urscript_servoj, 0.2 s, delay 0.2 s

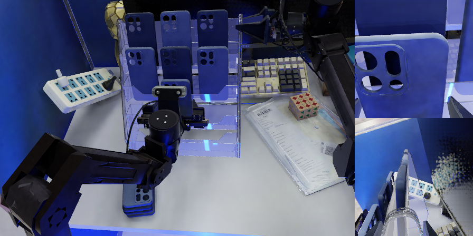R joints 10 167 179 3 -76 31, 578 -32 301, 6 100 5, 95 -5 -30, 41. L joints -30 103 48 46 -26 -3, 463 129 159, 99 -5 -17, -5 -100 -3, 79. Camera -121 2 766, 65 15 -74, 9 -99 -12
servoj([0.1814, 2.9173, 3.1262, 0.0548, -1.3308, 0.5361]) # right
rq_move(136) # right
servoj([-0.5198, 1.7996, 0.8312, 0.7977, -0.4605, -0.0561]) # left
rq_move(24) # left

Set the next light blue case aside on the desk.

rq_move(181) # right
servoj([-0.5451, 1.6426, 0.8178, 0.4868, -0.4885, -0.1592]) # left
rq_move(1) # left
